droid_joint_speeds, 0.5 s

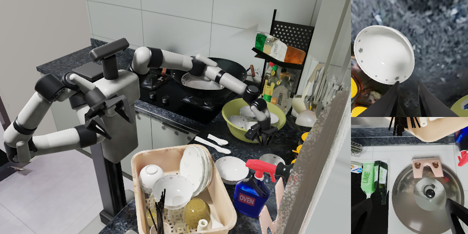R joints 52 95 134 -117 33 -66 -99, 322 -250 447, 78 2 -63, -1 100 2, 89. L joints -58 49 -51 -65 -17 -14 -64, 609 338 115, 21 -7 -98, -93 29 -22, 22. Torso joints 599. Base. Camera 852 -716 955, -47 68 -56, 82 57 0

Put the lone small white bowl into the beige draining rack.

[0.00, 0.00, 0.00, 0.00, 0.00, 0.00, 0.00, 0.01, 0.05, -0.06, 0.03, 0.05, -0.05, -0.03, 0.04, 0.75, 0.000, 0.000, 0.000, 0.000]
